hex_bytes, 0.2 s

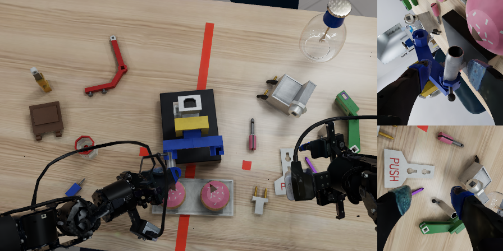R 213 781 196, -33 85 40, -17 -48 86, 43. L -33 821 187, 77 40 50, -54 82 17, 42. Camera 895, 0 95 32, 100 0 0

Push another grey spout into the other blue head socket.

7657FF85386B727667879800800800800800800885
